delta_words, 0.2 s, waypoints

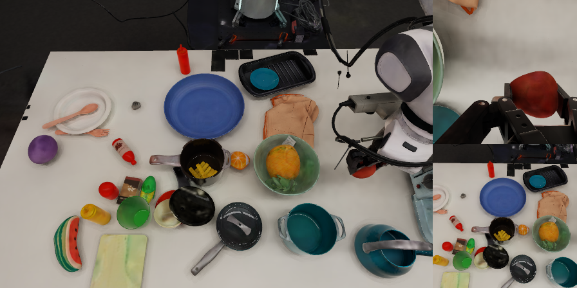R 358 565 223, 0 100 -1, 100 0 9, 47. Camera 661, 0 89 45, 100 0 0

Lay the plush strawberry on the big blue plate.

R left 24 up 30 away 20 tipaway 1 cw 1 close 40
